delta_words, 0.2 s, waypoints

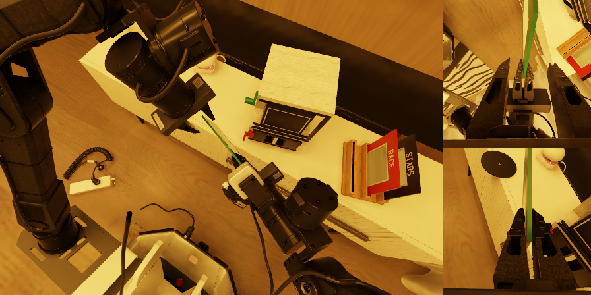R 38 423 143, -44 33 84, 77 -34 54, 4. L -35 352 195, 40 92 3, 76 -35 54, 33. Camera 919, 0 92 38, 100 0 0

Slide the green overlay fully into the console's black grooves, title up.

R left 2 up 2 near 1 tipaway 0 close 4 L right 0 close 1
